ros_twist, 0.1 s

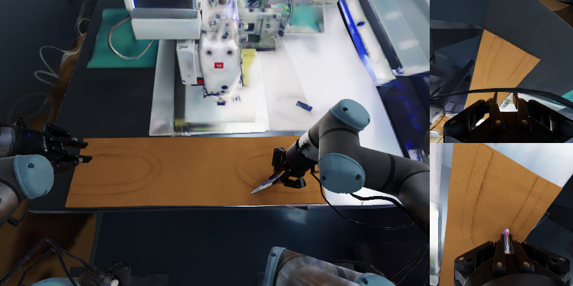R 312 -193 40, -14 32 -94, -92 -39 0, 13. L 356 344 149, 25 -52 -82, 91 42 1, 42. Camera 69 0 753, 46 -1 -89, -1 -100 1

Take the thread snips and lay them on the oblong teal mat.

right_twist: {linear: {x: 0.000, y: 0.000, z: 0.013}, angular: {x: 0.00, y: 0.00, z: 0.00}}
right_gripper: {position: 0.004}
left_twist: {linear: {x: 0.000, y: 0.000, z: 0.000}, angular: {x: 0.00, y: 0.00, z: 0.00}}
left_gripper: {position: 0.042}
